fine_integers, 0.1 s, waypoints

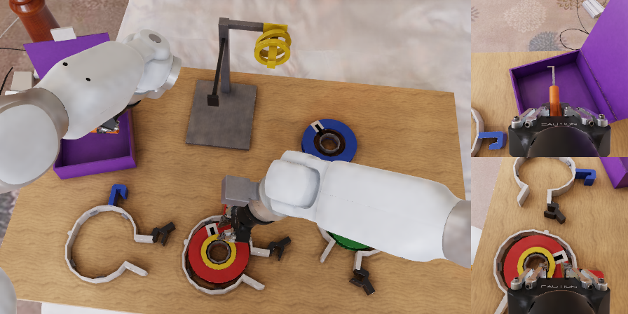R 426 46 148, -5 42 -91, 99 13 0, 24. L 603 346 182, -2 49 -87, 100 5 1, 17. Camera 151 -32 1072, 44 7 -90, 17 -99 0
42623,4596,14826,-18435,-20913,-4086,2430,60283,34583,18170,-18814,-19832,-4967,1679

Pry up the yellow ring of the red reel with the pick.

42634,4573,14823,-18453,-20873,-4103,2500,60662,35472,17899,-18692,-19595,-5052,0
